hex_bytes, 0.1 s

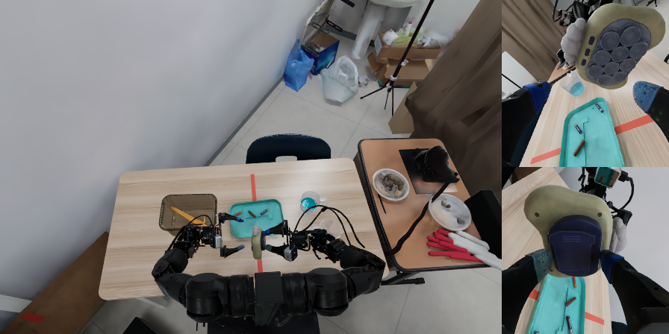R 53 1046 332, -99 17 3, -11 -79 60, 52. L -32 1052 359, 100 0 4, 4 58 -81, 92. Camera 1244, 0 85 53, 100 0 0

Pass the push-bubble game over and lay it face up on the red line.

7F48047FD7DF8137E2E07800800800800800800014
